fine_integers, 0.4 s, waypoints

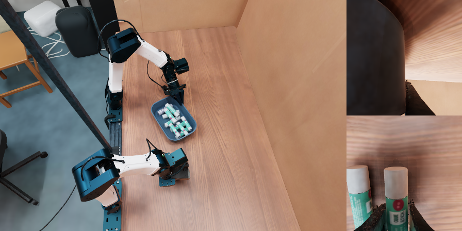R 246 -158 23, 14 -1 -99, 0 -100 1, 18. L 342 208 58, 28 -70 -66, 87 47 -13, 4. Camera 242 -423 1034, 5 50 -87, 99 -10 -1
24645,-15820,2336,31212,79,2253,1820,34163,20825,5793,11645,20909,-6876,392

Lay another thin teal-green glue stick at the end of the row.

24754,-15675,2369,31226,89,2374,1271,33972,20725,5325,11754,21015,-6891,0
